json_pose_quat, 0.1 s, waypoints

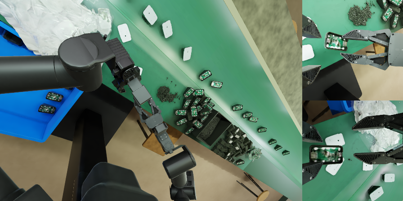R 274 10 92, 35 64 -68, 88 -48 0, 41. L 289 99 122, -26 -56 -78, -92 39 3, 56. Camera 350 312 714, -9 -50 -86, 60 -72 35
{"right": {"position": [0.274, 0.010, 0.092], "rotation": [0.204, -0.790, -0.466, -0.343], "gripper": 0.041}, "left": {"position": [0.289, 0.099, 0.122], "rotation": [0.281, 0.525, -0.785, 0.170], "gripper": 0.056}}

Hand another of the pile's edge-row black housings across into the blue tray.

{"right": {"position": [0.278, 0.018, 0.093], "rotation": [0.206, -0.782, -0.477, -0.343], "gripper": 0.000}, "left": {"position": [0.297, 0.095, 0.125], "rotation": [0.283, 0.519, -0.789, 0.168], "gripper": 0.057}}
